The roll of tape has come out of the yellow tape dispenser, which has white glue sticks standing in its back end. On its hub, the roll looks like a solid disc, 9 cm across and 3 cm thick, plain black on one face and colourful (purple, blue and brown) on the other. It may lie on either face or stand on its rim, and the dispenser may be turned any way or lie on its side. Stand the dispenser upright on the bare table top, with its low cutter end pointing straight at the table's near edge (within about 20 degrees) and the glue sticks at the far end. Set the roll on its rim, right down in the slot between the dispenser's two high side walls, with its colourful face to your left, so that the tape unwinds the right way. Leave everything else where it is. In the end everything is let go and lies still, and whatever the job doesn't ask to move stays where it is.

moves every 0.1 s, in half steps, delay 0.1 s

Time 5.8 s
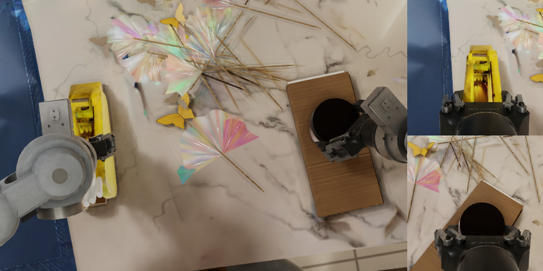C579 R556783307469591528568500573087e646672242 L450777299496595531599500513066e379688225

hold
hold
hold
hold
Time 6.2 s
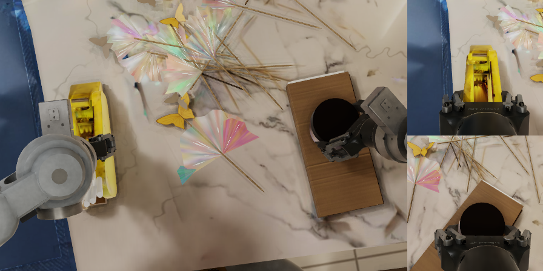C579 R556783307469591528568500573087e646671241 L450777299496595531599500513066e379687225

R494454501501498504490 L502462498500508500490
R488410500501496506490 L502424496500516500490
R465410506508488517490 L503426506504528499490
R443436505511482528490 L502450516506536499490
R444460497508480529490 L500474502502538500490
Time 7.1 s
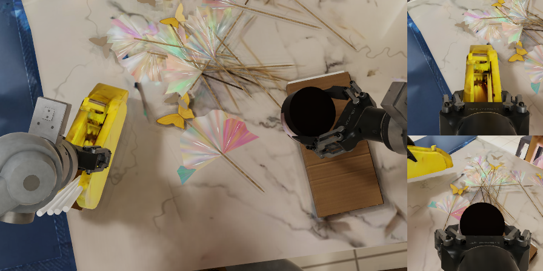C579 R539761307437573527549510587087e649665237 L452765295510595529595499469066e373667225

R444470497508480529490 L494484501502538502490e502388533
R444470499508480529490 L493484505504538502490
R446472497508480529490 L493484505504538501490
R444470499508480529490 L498488502502538500490e510438515
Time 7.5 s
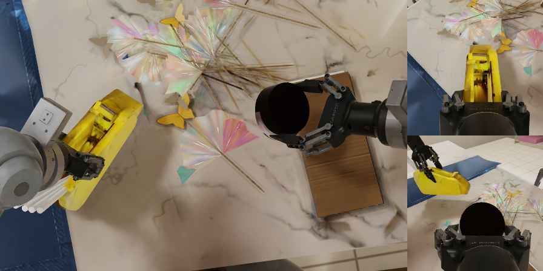C579 R529755307422558522535513593087e648668239 L452763294517595526584500446066e373649230

R444470499509480527490 L498488504502538500490e510450513
R443468501511480528490 L499486506502538500490
R443468501510480530490e474554527 L499488506502536500490
R443470501508478529490e468562528 L501488504502536500490
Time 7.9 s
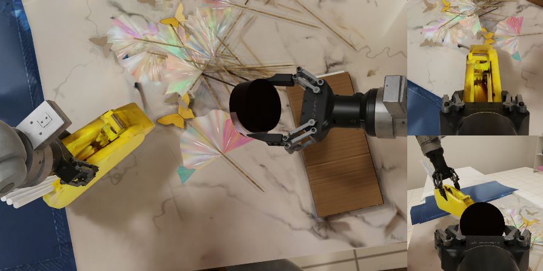C579 R517747306409539512518512598087e645674245 L453762292523595519565499424066e375639232

R443468503508480529490 L501488504502538498490e519452523
R447470505509482527490 L501488506502536498490e525446529
R453474502507484525490 L497490508504530501490
R463480503506488519490 L497494508504522501490
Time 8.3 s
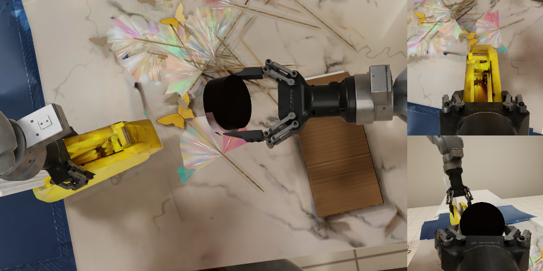C579 R505740305401516498499506600087e637686252 L453761290529595511539499408066e378631237

R471484502504490515490 L503492506502518500490e519468523
R475484503504492513490 L503490508502516500490e523464525
R477486503503494510490 L501490510502514500490
R481488504503494508490 L499494508502510500490
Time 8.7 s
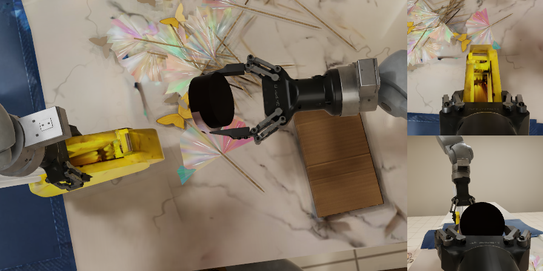C579 R500737305401507492492503600087e632692256 L454761290530595508527500404066e382626241

R486490502503494508490 L501494510502508498490
R487490504501496506490 L501492510502508498490
R488490502501496506490 L501492510502506498490e515478510
R488488500503496506490 L501492510502506500490e515476512
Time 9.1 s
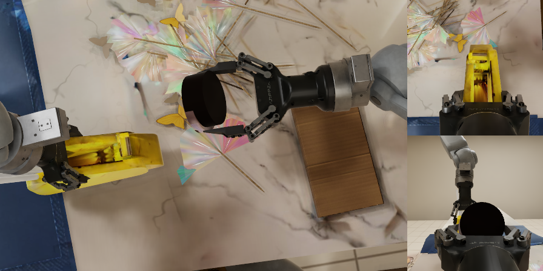C579 R497736305401502488488501599087e629694258 L454761289530595506521499402066e383625243

R492494503e492514497 L501492508502520500490
R496496501e497512494 L501492504502534498490
L501492506502522498490
L498494512
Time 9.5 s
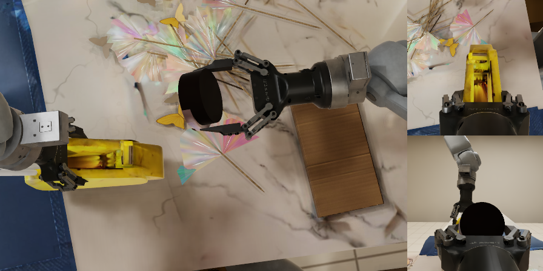C579 R496735306401500487487500599087e628696258 L454761288531595501505499400066e386621246

L500492512
L501492510
L503492508
L503492510
L503492510
L503492510
L503492508
L503492508
L503494508
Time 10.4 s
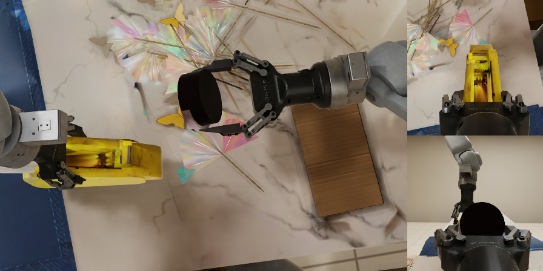C579 R496734305401500487487500599087e628696258 L454761289531595501504499400066e387621246

L501496506
L503496506
L503496506
L501496506
L501496506
L503496506
L503496506
L501496506
L501496506
L504496502502516500490
L504496499502532500490
L502498496500538500490
L500500498500538500490
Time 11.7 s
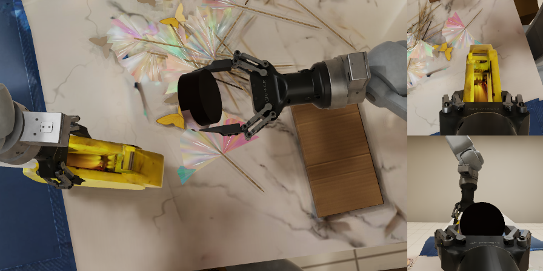C579 R496734305401500487487500599087e628696258 L455761288531595497489500401066e389620249

L500500498500538500490e512502518
L500500498502538500490e510506515
L504500501502538498490
L506500499500538498490
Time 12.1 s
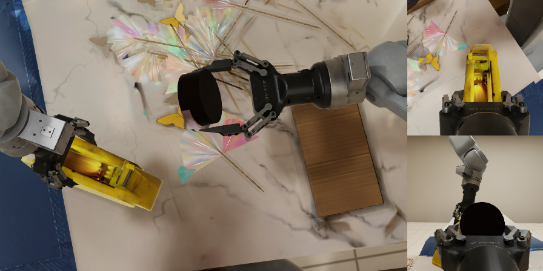C579 R496734305401500487487500599087e628696258 L454761286529595489465500406066e391620252

L504502499500538500490
L502502500502538500490
L504502501502538500490e512508518
L504502499500538500490e510512517
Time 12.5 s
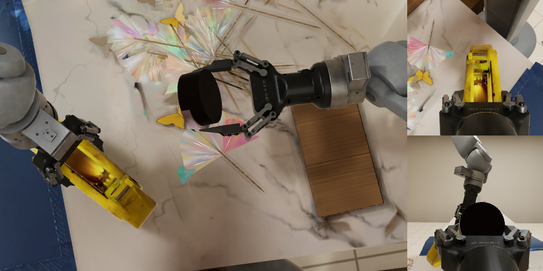C579 R496734305401500487487500599087e628696258 L455762285524595480437500423066e396619258

L506502497500538498490
L504504499500538498490
L504508499500538500490
L504508499502540500490
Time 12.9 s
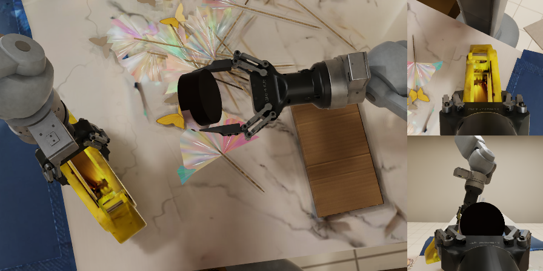C579 R496734305401500487487500599087e628696258 L455763283519595475420500441066e399621262

L504510499502540500490
L506512497500538498490e510520517
L506522497500536498490e508530519
L504530499500532500490
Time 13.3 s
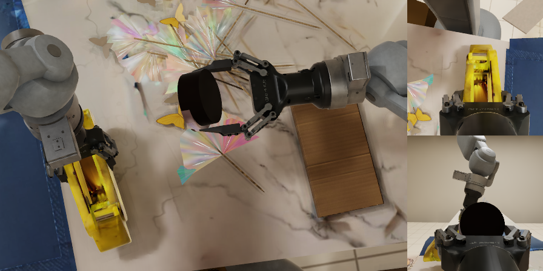C579 R496734305401500487487500599087e628696258 L456767281510595470405500470066e404623267

L504520501500518500490
L506516503
L501520506
Re499508492 L501522504
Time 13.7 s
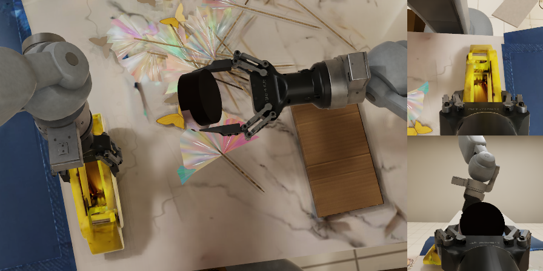C579 R496734305401500487487500599087e628697258 L456771281506595469402500481066e406627270

Re499508492 L503518504
L503510506
L501508506e494514499
L501508506e492514499
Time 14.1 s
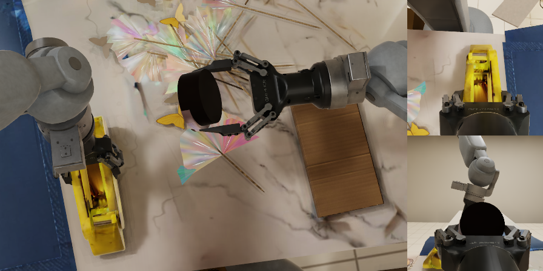C579 R496734305401500487487500599087e628697257 L456775280506595469402500480066e406630271

L501508504
L501508506
L501510506
L501508506
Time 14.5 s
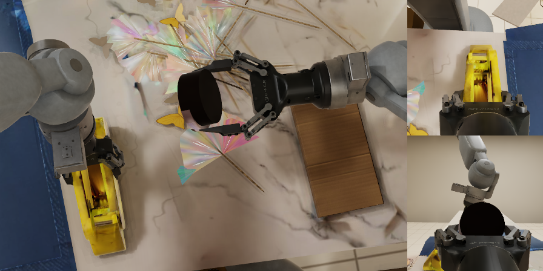C579 R496734305401500487487500599087e628697257 L456777280506595469402500481066e405632271

L501506508
L501506508
L501506508
L501506506
L501506508
L501506508
L501506508
L501506508
L501506508
L501506508
L501506508
L501506506
L501506508
L501502508
L501500508
L501500508502500500529
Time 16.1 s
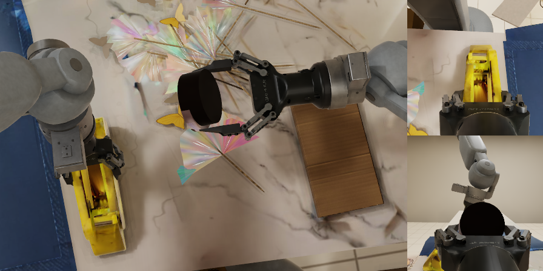C579 R496734305401500487487500599087e628697257 L456777280506595469402500481066e405632272

L501502508502500500529
L501502506502500500527
L499502504502498500510
hold
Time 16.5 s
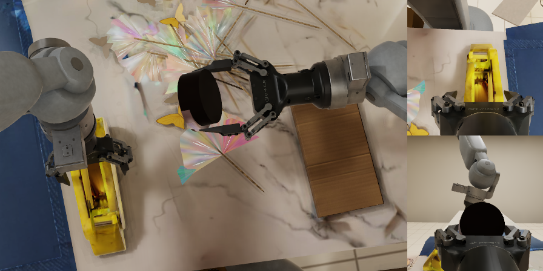C579 R496734305401500487487500599087e628697257 L456777281506595469402500481094e406632272

hold
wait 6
L498458514
L496414528
L507394539507502495500
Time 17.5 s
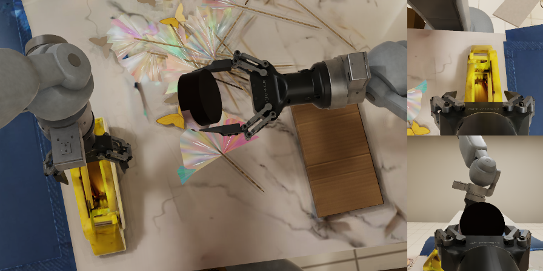C579 R496734305401500487487500599087e628697257 L456772282506595469402500480094e404630270

L522398533509502491500e466458453
L537402525509500489500e460470451
L549404526514500486500
L551408525516502484478
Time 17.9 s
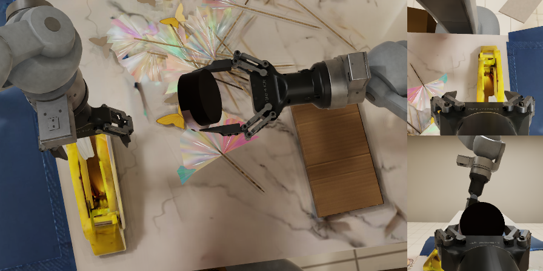C579 R496734305401500487487500599087e628697257 L460754289511596474402506480094e399621262

L549414524514502486478
L555414527516500484481e472494464
L558412532518500482493e468504464
L566418533519500480500
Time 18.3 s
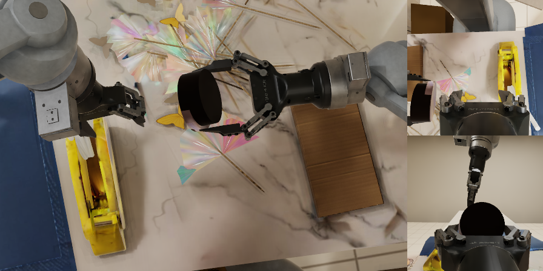C579 R496734305401500487487500599087e628697257 L472733295524596487404521482072e394616253

L570422537521502478500
L576430540523502477500
L577436542525500477500e483522492
L548462522514500486500e486522498
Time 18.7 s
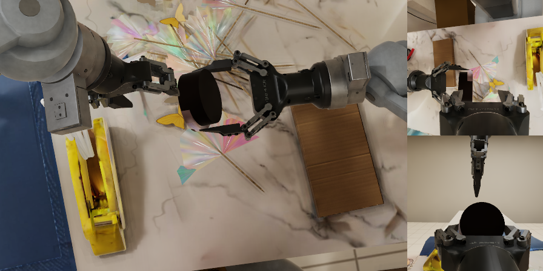C579 R496734305401500487487500599087e628697257 L487718304539592502409538487071e391616249

L516490502
hold
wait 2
L512520500
L520536501
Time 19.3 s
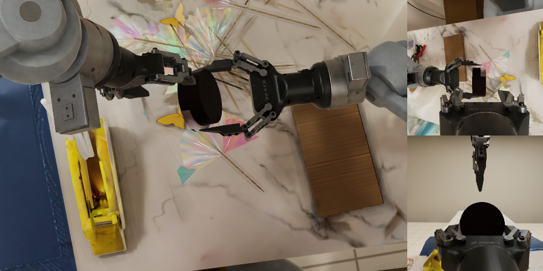C579 R496734305401500487487500599087e628697257 L491716306543590506411543488071e389619249

L520536499
L514530500
L512528502
L508524501
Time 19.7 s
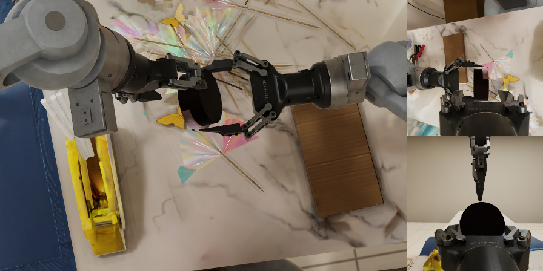C579 R496734305401500487487500599087e628697257 L494721306543590505411543489071e391620253

L506518501e502516512
L504516502e503516510
L506512503
L506510503
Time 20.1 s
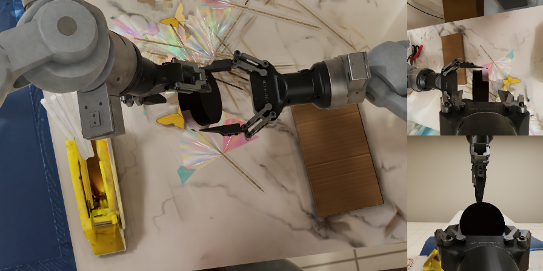C579 R496734305401500487487500599087e628697257 L496725306543590505410543489071e392623255

L506512501
L506512501
L504510501
L502506502500500502460
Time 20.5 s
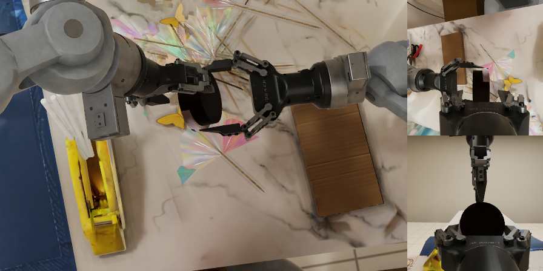C579 R496734305401500487487500599087e628697257 L497727306543590505411543488071e393624257

L500502502500500502460
L500502500500500500460
L498502500500500500460
L500502500500500500469
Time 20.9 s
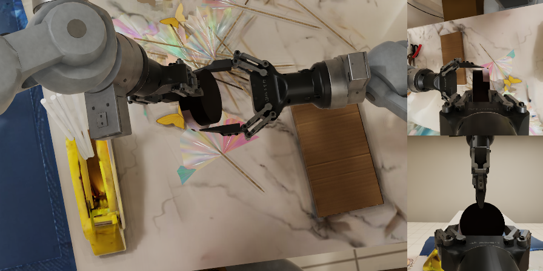C579 R496734306401500487487500599087e628697257 L497728306542590505410543489030e394624257

L500500500500500500472
L500500500500500500472
L500500500500500500472
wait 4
R500500500500500500516
R500500500500500500516
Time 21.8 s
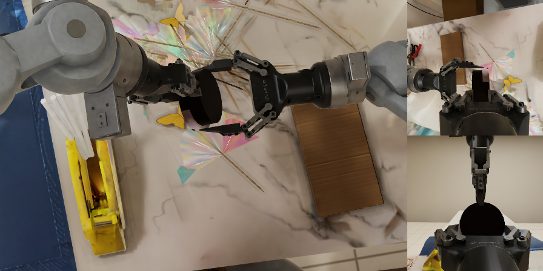C579 R496734306401500487487500599088e628697257 L497728306542590505410543489029e393624257

R500500500500500500514
R502500502498500500505
hold
hold
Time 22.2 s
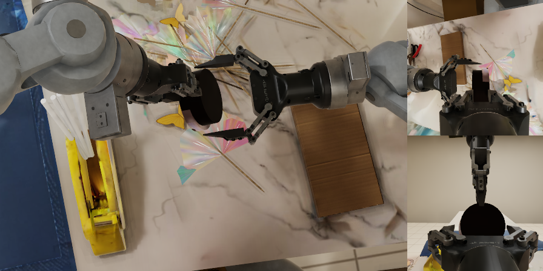C579 R496734305401500487487500599102e628697257 L497728306543590505410543489029e393624257

hold
R526498505 L478490495
R551494509 L457480490499500504490
R565496514 L442496481498498512490
R559498513 L442516468496498516490
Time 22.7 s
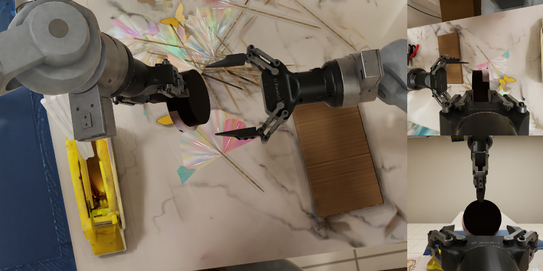C579 R502733306401499486486501599102e630696256 L491726305540591505409540488029e390623253

R551500511 L444526463496496518490e480512481
R531502506e510500481 L444526467498496518490e482516484
R514502504e504506486 L448526463498498518490
L444528463496498520490
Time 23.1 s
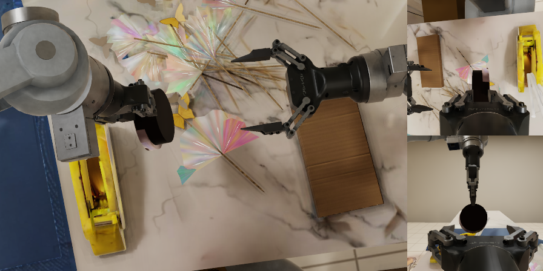C579 R510733307401500487487500599102e632694253 L479731299528596504405528485029e387624249

L444528465496496520490
L442528466497496520490e487514488
L448526467498498518490e485518488
L471516476497498510490
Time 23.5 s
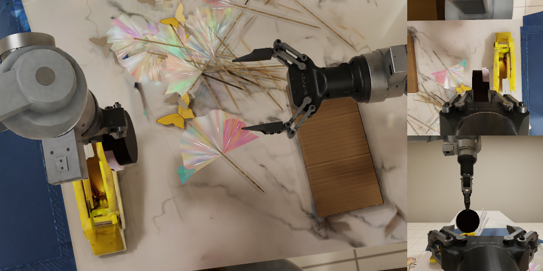C579 R510733307401500487487500599102e632694253 L467737292514599502402514483029e386625247

L476514481497498508490
L472514482499498508490
L472514482499498508490
L478510485497498508490
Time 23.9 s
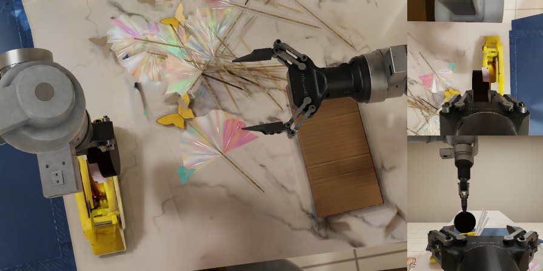C579 R510733307401500487487500599102e632694253 L462740288507600501402508482029e384626246

L483508490499498506490
L487506492499500504490
L487506490499500504490
L489506495
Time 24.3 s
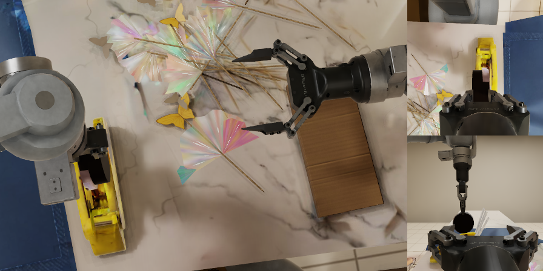C579 R510733307401500487487500599102e632694253 L458741286504600500402504481029e384626246

L489506495499500504490
Re499508492 L489504495499498504490
Re499508492 L491504493499498504490
L495502495
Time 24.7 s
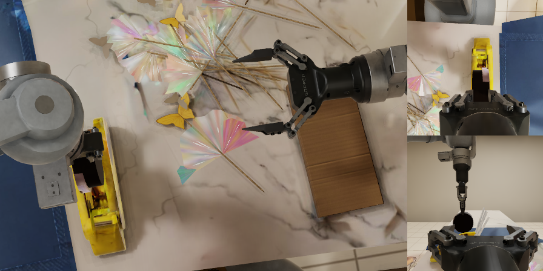C579 R510733307401500487487500599102e632695252 L456742285501600500402501480029e384626245

hold
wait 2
L497512496
L495524489
L500538486
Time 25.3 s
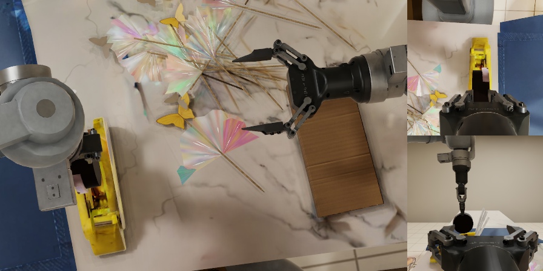C579 R510733307401500487487500599102e632695252 L455744284500600501402500480029e384627246

L501544492
L501554496
L500560498
L501540496e502530514
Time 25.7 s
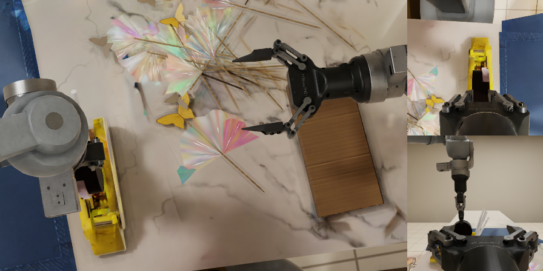C579 R510733307401500487487500599102e632695252 L455751284500600501402501480029e384630248

L500532498e499530510
L502532502
L502534500
L502530500
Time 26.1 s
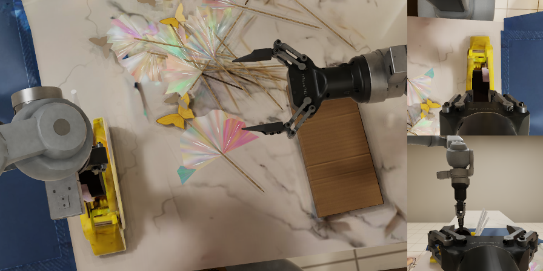C579 R510733307401500487487500599102e632695252 L455760283500600500402500480029e385636251

L500524500
L500518498
L502516500
L502516500
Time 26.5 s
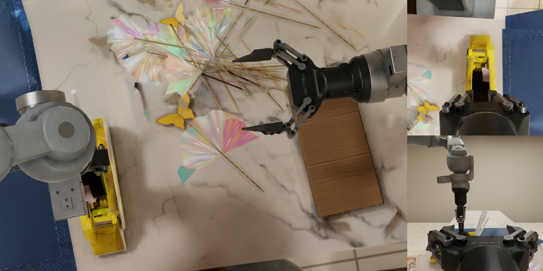C579 R510733307401500487487500599102e632695252 L455764283500600500402500480029e386638253

L500514500
L498514502
L498514502
L498508504
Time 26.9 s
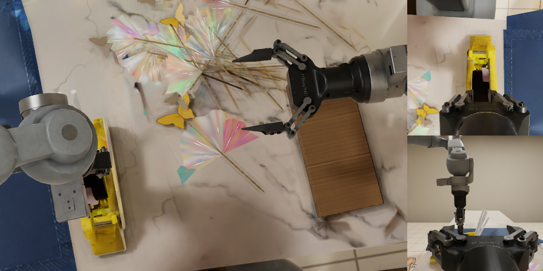C579 R510733307401500487487500599102e632695252 L455766282501600500402501480029e386639254

L498508504
L498508504
L498506504
L498506504
L498506504
L498506504
L498506504
L498506504
L498506504
L498506504
L498506504
L498506504
L498506504500500500514
L498506504500500500508
L498506504500500500506
L498504500
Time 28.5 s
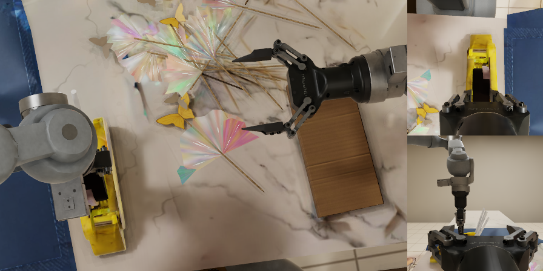C579 R510733307401500487487500599102e632695252 L455767283501600500402501480035e386639254

L498504500
L498504500
L498484500
L498466500
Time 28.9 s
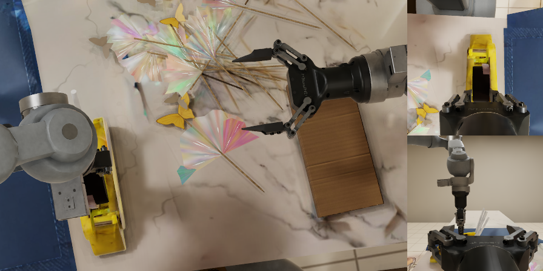C579 R510733307401500487487500599102e632695252 L455767283501600500402501481035e386638254

L502438502500500500523
L504422501500500500523
L506416503502500498539e479482461
L504416502502500498527e479488459
